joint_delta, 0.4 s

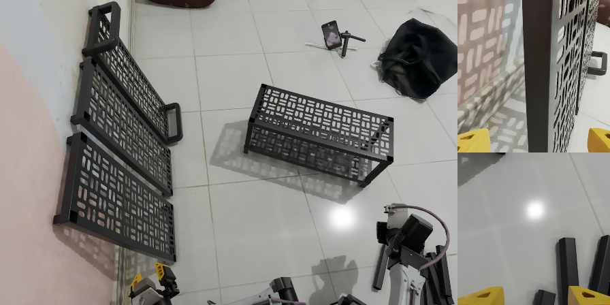R joints -35 59 45 -30 0 -28, 253 -395 185, 58 -40 -71, -23 -92 33, 34. L joints 103 24 22 -25 76 10, 128 381 236, 89 43 -12, 45 -85 27, 53. Camera -13 204 1100, 52 -6 -85, -4 -100 5

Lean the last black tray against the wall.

done
